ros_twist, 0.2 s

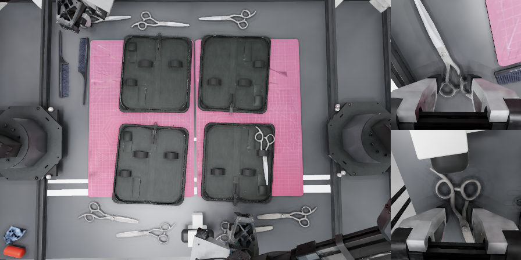R -259 -103 14, 0 -1 -100, 99 -15 0, 23. L 361 296 16, -1 0 -100, -94 34 1, 35. Camera -3 1 700, 5 0 -100, -1 -100 0

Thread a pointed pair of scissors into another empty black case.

right_twist: {linear: {x: 0.021, y: 0.002, z: 0.108}, angular: {x: 0.04, y: 0.00, z: 0.13}}
right_gripper: {position: 0.000}
left_twist: {linear: {x: -0.003, y: 0.000, z: -0.019}, angular: {x: 0.01, y: 0.00, z: 0.02}}
left_gripper: {position: 0.035}
